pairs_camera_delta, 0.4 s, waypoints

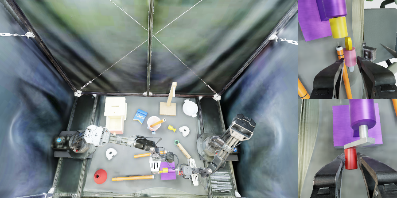R 211 484 1048, -66 37 65, -3 -88 47, 17. L 44 448 1005, 15 84 52, -5 53 -85, 22. Camera 1225, 3 -45 -89

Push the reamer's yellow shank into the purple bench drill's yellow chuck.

R: position x=-3 y=-1 z=+3 rotation rx=+0.6 ry=+0.3 rz=+0.4 grip=-17 | L: position x=+2 y=-1 z=+13 rotation rx=+0.2 ry=-1.4 rz=+0.2 grip=-22
